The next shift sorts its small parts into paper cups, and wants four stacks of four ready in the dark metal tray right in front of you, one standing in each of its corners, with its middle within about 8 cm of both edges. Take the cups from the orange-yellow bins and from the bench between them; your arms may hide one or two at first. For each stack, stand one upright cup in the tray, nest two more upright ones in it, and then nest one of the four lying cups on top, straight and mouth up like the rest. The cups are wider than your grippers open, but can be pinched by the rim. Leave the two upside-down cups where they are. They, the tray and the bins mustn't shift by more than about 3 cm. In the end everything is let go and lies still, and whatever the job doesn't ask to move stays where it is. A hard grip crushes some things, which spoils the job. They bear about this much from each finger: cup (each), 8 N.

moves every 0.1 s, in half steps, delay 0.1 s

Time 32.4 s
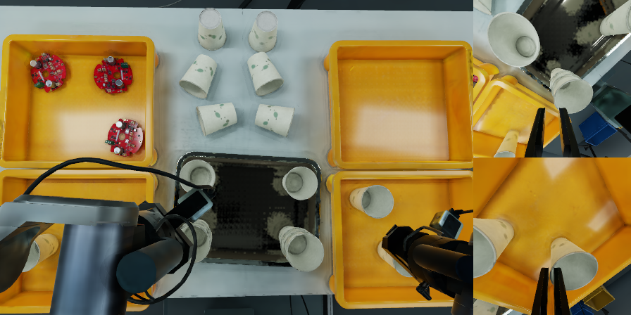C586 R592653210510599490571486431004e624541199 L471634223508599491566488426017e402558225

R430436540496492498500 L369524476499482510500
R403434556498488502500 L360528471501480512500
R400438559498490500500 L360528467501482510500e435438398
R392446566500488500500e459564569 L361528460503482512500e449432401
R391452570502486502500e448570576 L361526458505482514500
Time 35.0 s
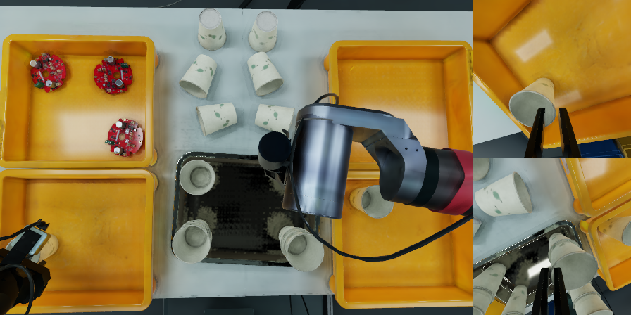C586 R532643250511599493587487452004e586565237 L398654204489599507587513452017e379531188

R500520498 L504502498500500500488
R500510498500500500520 L504500498500500500495
R500504498500500500520
R500502498500500500513
hold
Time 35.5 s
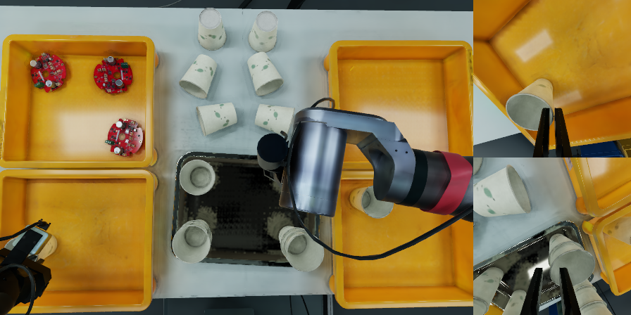C586 R533647250511599493587487452022e585567236 L398654204489599507587513452004e379532188

hold
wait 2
R496476502500498500500 L515488506498502500500
R495450507500496502500 L530474515
R499456526507474511500 L571464541496508500500
R506480538514452519500 L598460554494512501500
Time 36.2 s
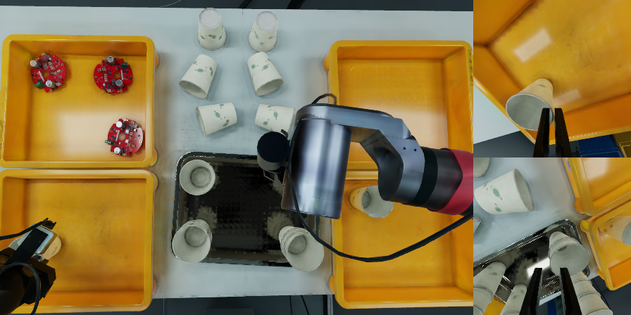C586 R532641251510599494589489456023e587564236 L403651205488599504586513450004e380533190

R515500545519440524500 L630460567493514495500
R517508546519432528500 L628458567491514495500
R521516546519430530500e565502453 L632456566495514494500
R519522544519432532500e557508450 L632456565500514496500
R521530542519436530500 L633454558506516497500e559590586
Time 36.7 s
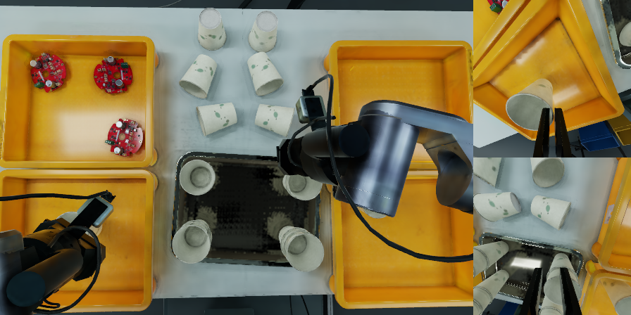C586 R534642262483598509597516517023e600561229 L432641219489599498580508441004e384547204

R520530536515442527500 L633450558510516497500e578582590
R515518525510466517500 L582470532506510495500
R510514521507476513500 L576464534506510499500
R506514519510470515500 L595450540509510505500
R508510515505484510500 L630442555510514499500
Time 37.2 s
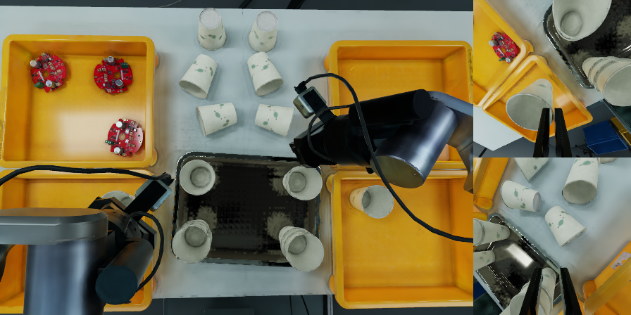C586 R537648269460591508577528558023e605562223 L457631229488599504574511434004e400561223

R505502506 L626450555508516499500e621480584
L601468546506512497500e595466562
L578480536504510498500
L538492516
L515496504
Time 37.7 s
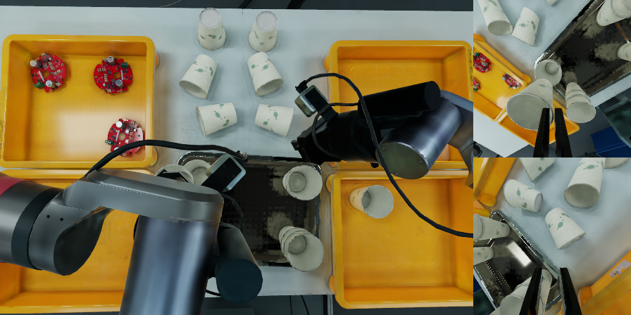C586 R538649270458590507573530561023e605564223 L482622240490599510567514427004e424560239

hold
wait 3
R500504504502492504500 L515500508500502498500
R501510508505484508500 L530502517498504498500
R506516515507476511500 L530516517e523482512
R506520517507470513500 L521530512500504498500e517482510
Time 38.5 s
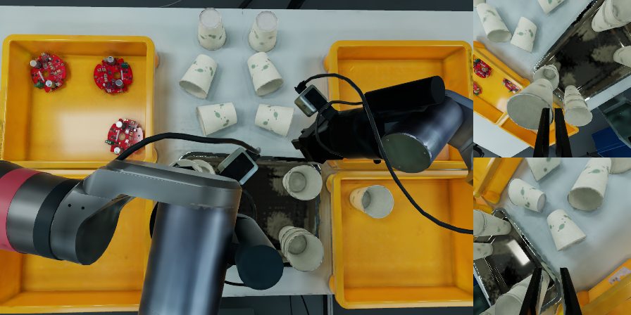C586 R538650271454588505566531569023e604565223 L487623242491599509566512426004e428560240

R504522518507470513500 L507550507
R500524516508470515500 L504564502
R491530513505480512500 L500558496
R483538508503492506500 L500546496
R476536501 L500530500
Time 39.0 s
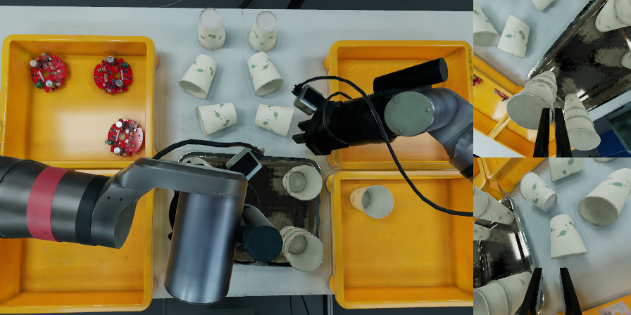C586 R537656275444583498544531584023e599573224 L489635243491599509565513425004e430562240

R478534500 L500520498
R486524499 L502510500500500500520
R490516499 L502504500500500500520e502492504
R496512500 L504478498500500498512e501478508
R496510498e490514497 L504454498
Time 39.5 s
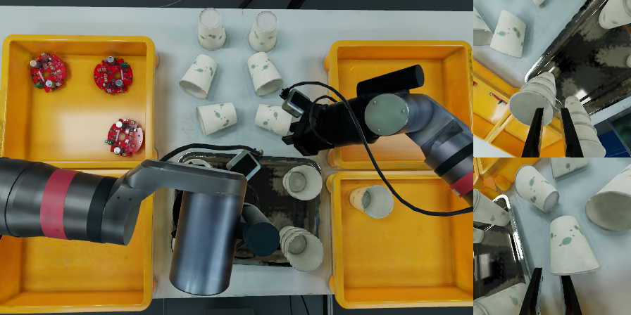C586 R533662275443582498543532584023e594578224 L489638243491599509564512424022e430563240

R500504500500498500483 L499462530504486485500
R500502500498500500483 L494480559509476471500
R500500502500500500490 L480500595513460456500
L478512613514452444500
R498488500 L464536620516450444500
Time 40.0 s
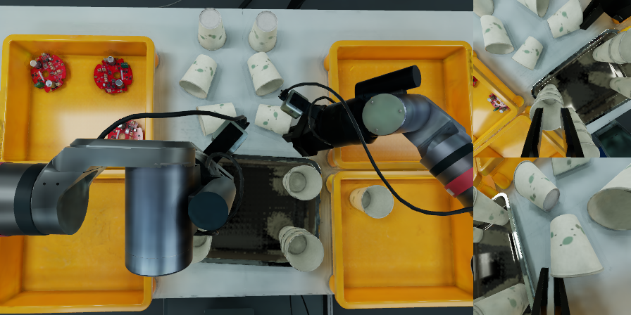C586 R533663275443582498543532585004e593578224 L489633256515598516579498439023e418561236

R500476498500500498500 L464554616519450448500
R502444482497500486500 L465566604517452452500e459572432
R500418466493500477500 L468568598517456454500e483582437
R498402444492498467500 L478560575512466463500
R498402428489498457500e520434518 L482548554509474473500
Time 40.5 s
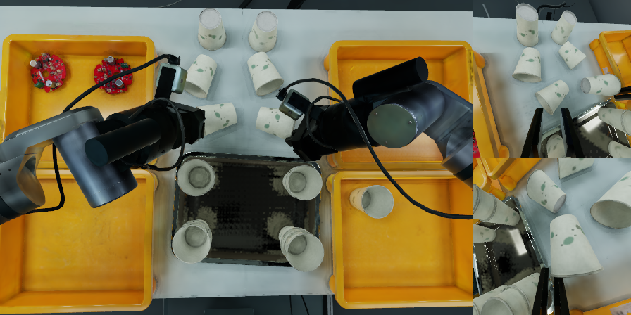C586 R533650269453588495548531582003e598570226 L482645285544579543590466471023e404573221

R497404418487498451500e495448529 L493522529504486485500
R493406416487498451500 L497510506500496496500
R494414410486498447500
R494420404484498443500
R493428396482498440500
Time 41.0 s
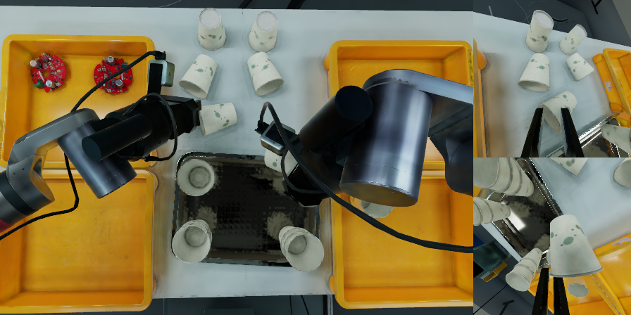C586 R533627246497598481561517577003e593557234 L480650290546574549588459478023e405579218

R497434392481498436500
R498450388479496434500
R500464387479496434500
R500482409482498448500e391484518
R501494434488498463500e420490506
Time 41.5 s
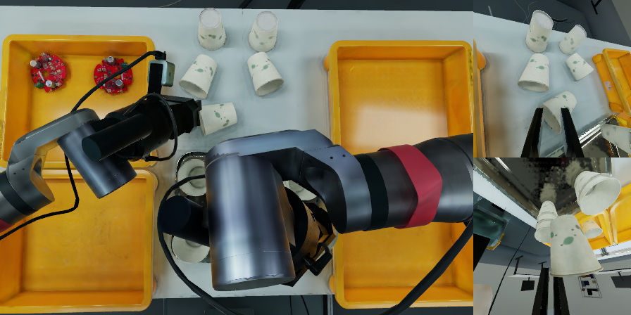C586 R532614217549579463565495576003e566555245 L480650290547573549588459478023e405579218

R501500468496500480500
R501500492499498494500
hold
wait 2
R503498488499500492500 L502516518503492492500
R503498474496500482500 L504532536506484483500
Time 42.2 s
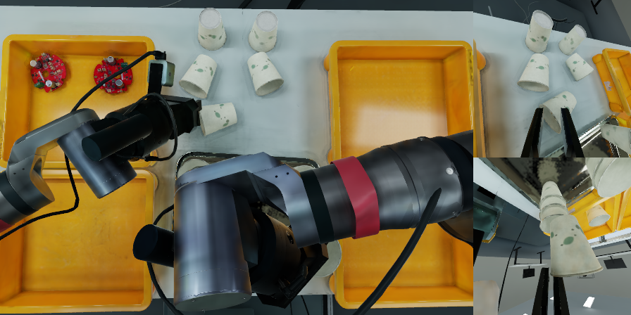C586 R533613211559570461563489577003e556553246 L481650291547572550588458478023e406579218

R501508472494500483500 L512548541505488487500
R500518478497500486500e462486500 L525552542502494496500
R501536486497502492500e470484499 L527536531
R502548500 L520520520
R502550502 L507510511
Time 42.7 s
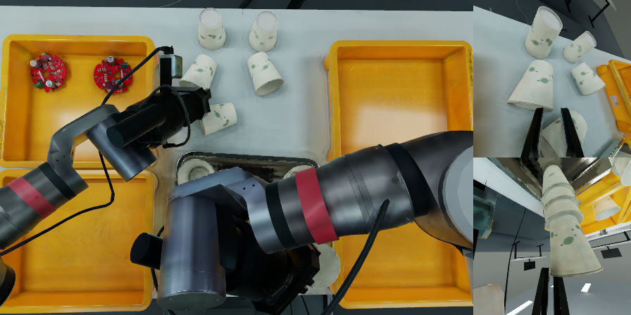C586 R533618206566563458562485577003e548554245 L485660300548568555586453483023e416586220

R500548498 L505506506
R500540498e478496498 L502502502500500500483
R500532498e478488498 L500500500500500500483
R500518504 L498500500500500500491
R500512500
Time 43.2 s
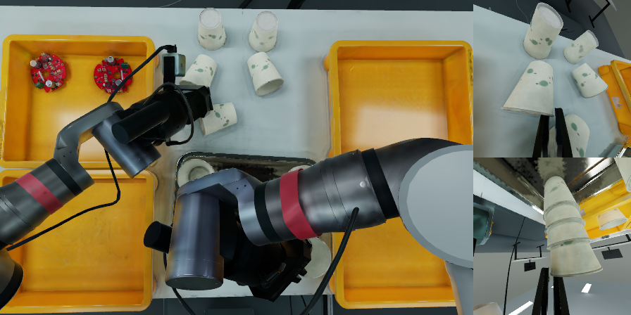C586 R533628206566562458562485577003e545556244 L486661301548568555586452483004e418586221

R500506500502500500520 L498482498498500500500
R500504500500500500520 L498464496496498500500
R498480498500500502513 L496422478473492509500
R498456496e499458508 L495392456452488517500
R522460514511508511500e544436515 L504368441438484519500e498424553
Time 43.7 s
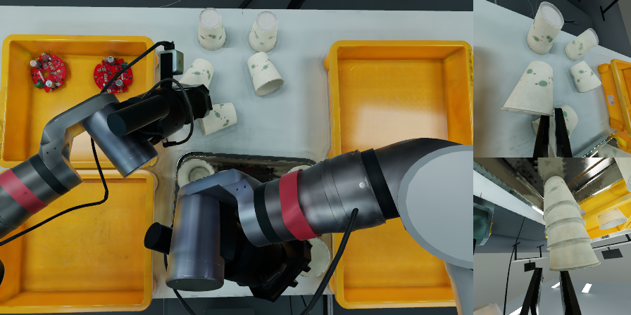C586 R533626205566563458563485577022e548554244 L485652296543578546589455494004e415580224

R548480533524514520500 L508374423428480520500e528432557
R580496554535524528500 L515378410422478520500
R598504566542528534500 L519380410421480518500
R606526567546532533500e703470446 L517396410421478516500
R599548562546532531500e691500419 L517410410421478516500
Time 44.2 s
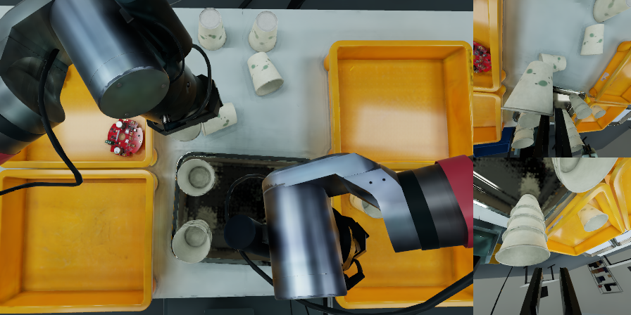C586 R549624217542586470578482560022e576538243 L487623273523597488592483535004e423564237

R590568551541530528500 L516446422437482511500
R581576548541528524500 L516474438452484505500
R566566531530522517500 L504494463474492503500e507488505
R550552519521516512500e560526437 L501500488492498501500e497476506
R525528509511508507500e534524462 L494498505
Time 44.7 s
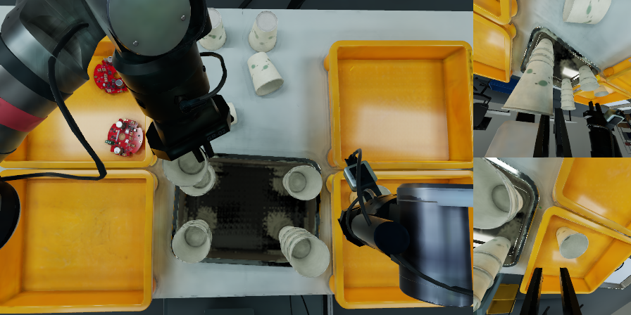C586 R569640231518598497593484534022e608539225 L490613258520584450587507548004e433560242

R510510499
hold
hold
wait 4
R513526507506504503500 L504504485492498499500
R526552515513508507500 L509510471484494498500
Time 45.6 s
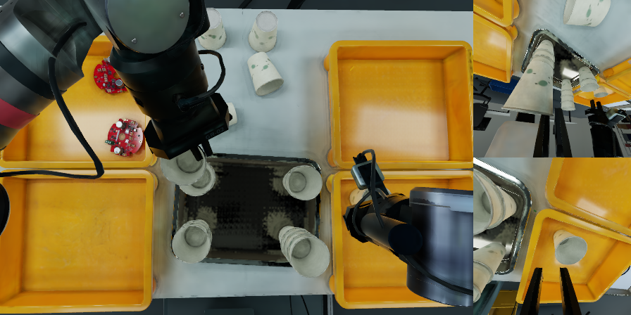C586 R571644232515599500594486531022e612542221 L489613258520584450587508549004e433558242

R529558505506508503500 L509522469484494500500
R516550498e503538492 L507530473486496499500e500506498
R506532497e501532494 L506544483492498499500e504504500
R502516498 L498556496
R500506500500500500483 L500554500
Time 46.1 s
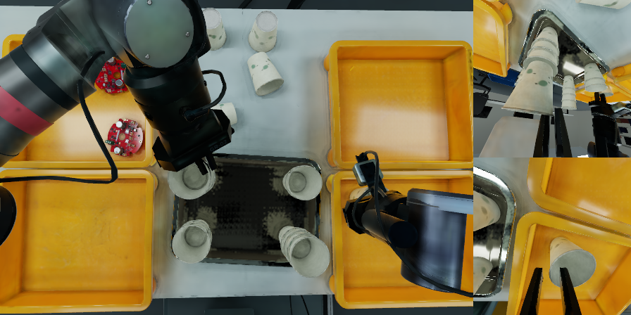C586 R575654233513599503595487527022e614548218 L491620252524578443585511551004e433561241

R500502502500500500483 L502550496
R500500502500500500492 L504540498
L502534498
R496480500 L502522498
R492462503502498498500 L502514498e504494504
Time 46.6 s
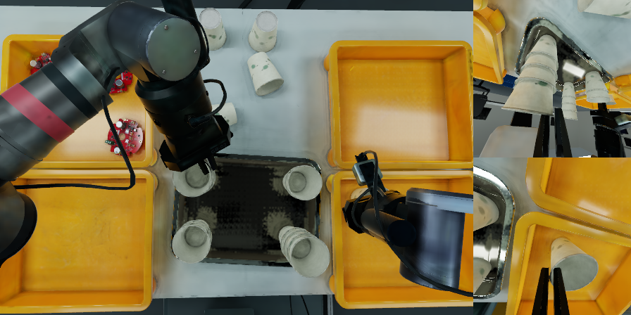C586 R575654233513599503595487527003e613548219 L491630252523578443585512551004e436564241

R467426512503492494500 L502508498500500500520e503488506
R443400514501488492500 L500502502500500502520
R416394523504484496500e470486537 L501476506502500500512
R404398524504484498500e455496549 L507450505502502498500
R388416522502480502500 L496458523519518486500
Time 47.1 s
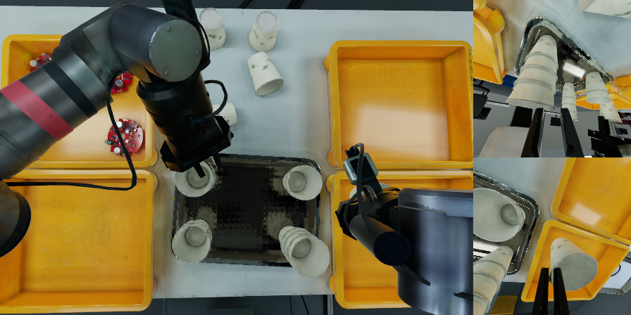C586 R563634235518598505592481534003e609543224 L491628252523578443585512551022e435562241

R382432527500478504500 L488482537534534476500
R400460523501482506500 L481504546543542469500
R418480521501486506500 L481514548549548465500
R459494508498492502500e470516517 L478528543550548461500
R486496505e492510505 L480538538550548461500
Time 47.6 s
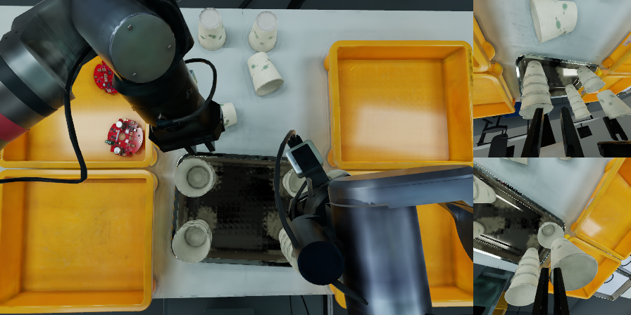C586 R539622240514599507587485548003e594544237 L488627263529588463596475515022e426559240

R500502500 L479550532548546461500
L481556528548546459500
L481562526546544459500
L483564526544542461500
L488554519535530468500
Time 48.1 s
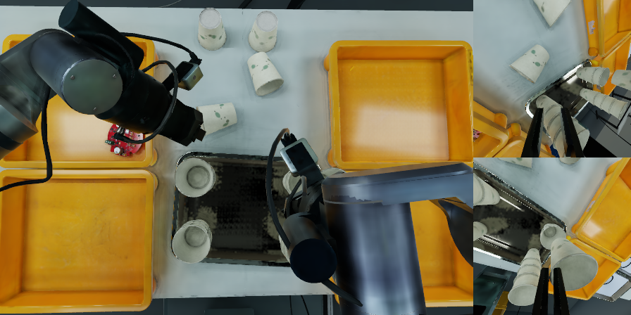C586 R538622241513599507586485548003e592545238 L483639272551585486573448456022e414568231

L493544511526522475500
L500524504513510487500
L502508500
L506498499
L504500500
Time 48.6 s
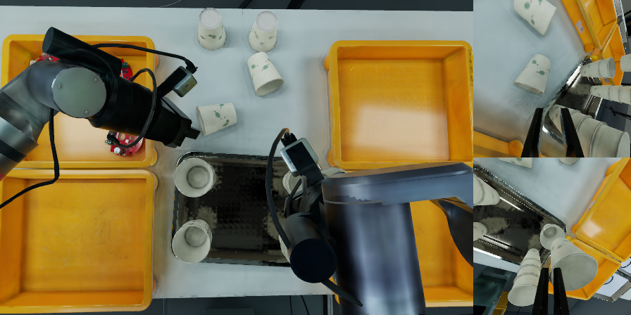C586 R538622241513599507586485548003e592545238 L481646274561579491559447439022e412575226

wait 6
R485504506498498500500 L498508502506504495500
R469508511494494501500 L496518504513510491500
R471522507494494501500 L494532505519514486500
R481536506 L495538507520514484500
R492554501 L506542503515510488500
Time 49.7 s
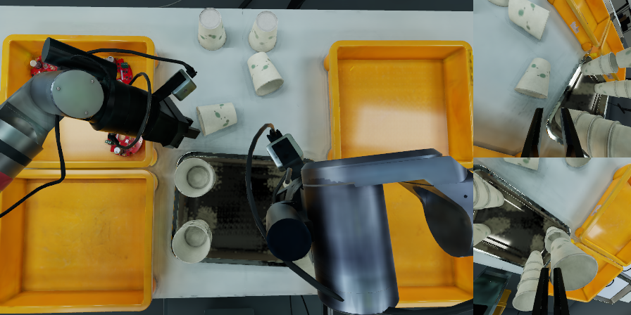C586 R533625242513599504585486551003e588548240 L481651275567574494549450429022e414579225

R498564498 L520542500509506493500
R502556496 L530534499504502496500
R502544496 L526528499
R500528498 L520518498
R500518498e501520494 L514512499
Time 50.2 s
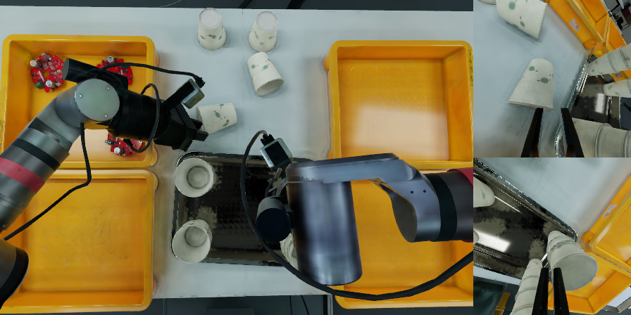C586 R533638242513599504585486551003e586555239 L486659276570571496545452425022e420585224

R498506500498498500520e504514496 L506508501
R498502500498500502520 L504506502
R494474501500500502513 L502502500502502500483
R494452501 L500500500500502500483
R490460539513500511500 L500500500500502500491
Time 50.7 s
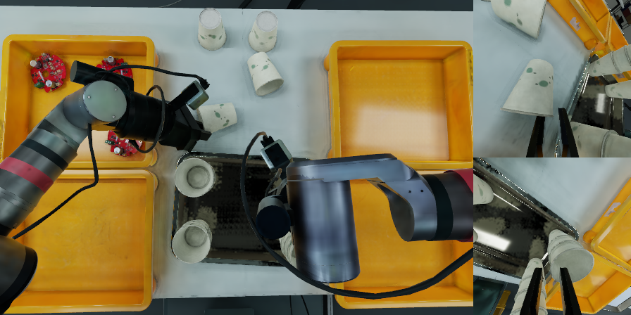C586 R533637242513599503585487551023e588557238 L487661276570571496545452424009e422585224

R492480575524500522500
R501510606535498528500 L496482498498500502500
R507532624542498534500 L490466497496500504500e477490496
R519552625542500534500e560548443 L455438489488502523500e452460505
R523560618540500534500e548562441 L429418475476502539500
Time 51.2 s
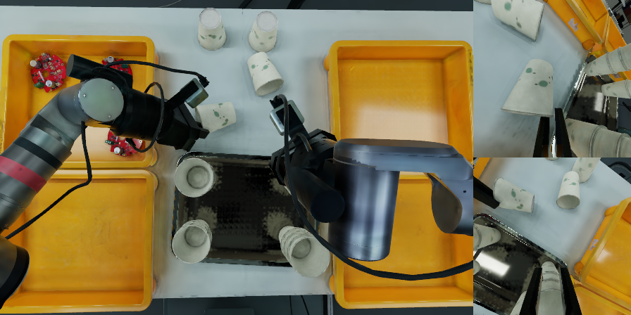C586 R531638266489594531586493550023e597556233 L486656274567574493547451426004e419583224

R520566611538502532500 L422406462479496552500
R515540563522502518500 L455444471490494537500
R511540561522500518500 L453442457490494541500
R502536574526498521500 L444428426482482562500
R515546565520502516500 L449406413488480574500
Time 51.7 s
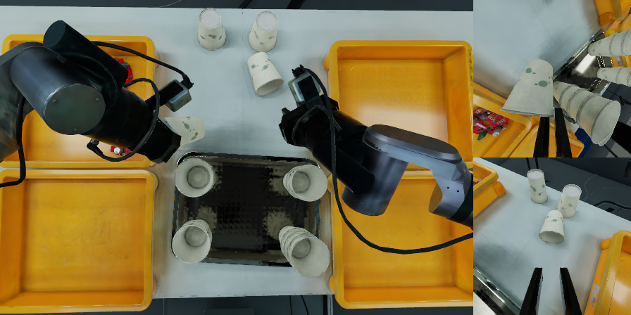C586 R534650290469577556587499550023e602568224 L471639263534592482571462440004e409567228

R502522534511500509500 L469416397484484574500
R501506510 L481420393479488571500e559466548
R498496502 L520430389476494559500
R498496502 L547438390473496549500
R498496502 L571456396472502535500
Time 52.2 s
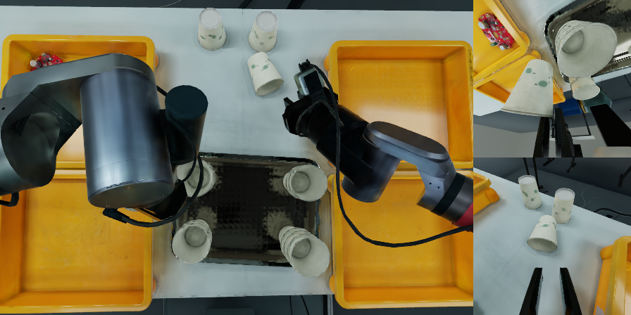C586 R536654296465571561587500549023e600575221 L467619235479591465590503456004e419556238

R498496502 L583470407475504527500e624496533
L571486426480504520500e605488521
L555496450486504516500
L528502477493500509500
L507500493
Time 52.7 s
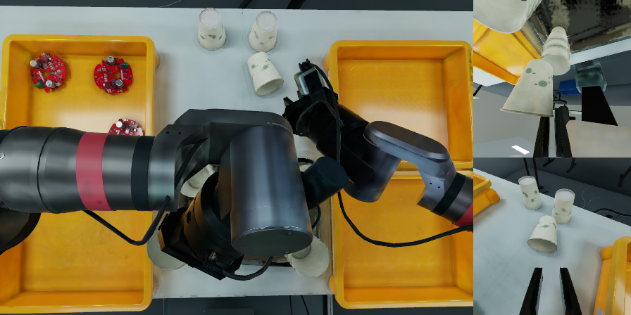C586 R535654296465571561587500549023e600575221 L484614216462577449587512453004e444557244

hold
hold
R498514520505500506500 L509502489496500502500
R496528543511500509500 L522506478492502505500
R491546551507502505500 L522522478492502503500
R479554550502500504500 L513536487e524492501
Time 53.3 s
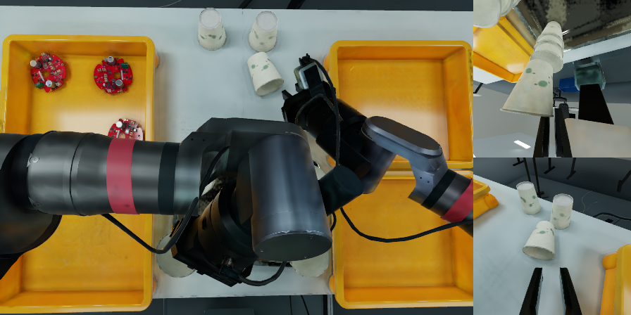C586 R535658302462567564587501550023e596578221 L487615213460575447587512452004e449558243

R478538539 L504554496e518490502
R486528522 L500560502
R493514513 L498554500
R495508507 L500544498
R500504502500500498483 L500528500e518488502
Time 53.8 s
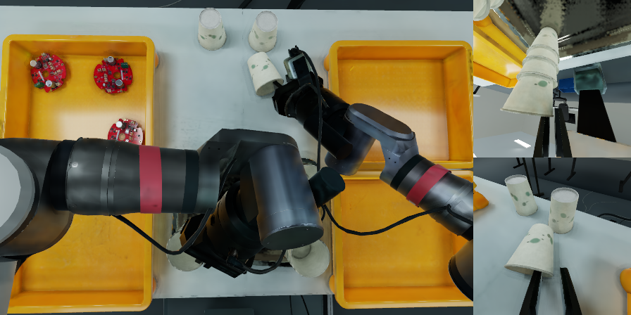C586 R531665309461566565587502550023e586583225 L488628212460574446587512452004e452560243

R500504498500500498483 L500518498e519476504
R500502498500500500491 L498506504500502502520
L500502502500502502520
L500498500500500500513
L500498500
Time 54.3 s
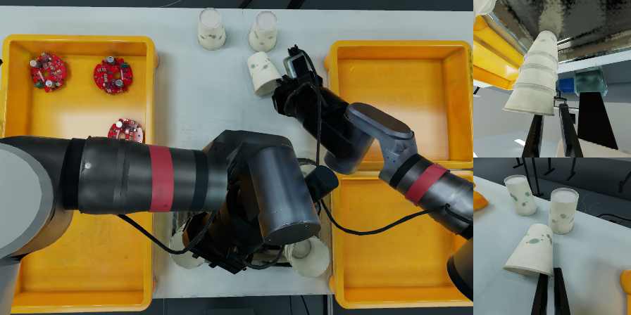C586 R531665309461566565587502550005e586583225 L488631212460574446587512452022e455558243

hold
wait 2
R502484496496500498500 L502476500
R503470490494502499500 L504454500
R510438465475502495500 L475460515510498485500
R517420434457502489500 L447480528519494470500
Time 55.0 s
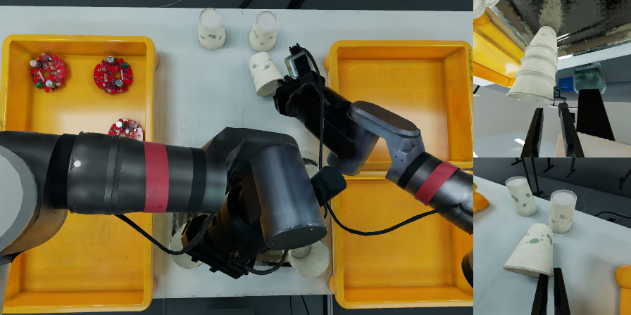C586 R532661306463570561587504548005e589578227 L488625212462575446587510452023e451555243

R523404433454502485500 L408492546527488455500e313440484
R513438452469500489500e516412520 L437498529517492470500e373462481
R517440450465502490500e513430507 L425498532519490468500
R513458456471504493500 L456502519513496474500
R513432450465502492500 L421500534521488470522
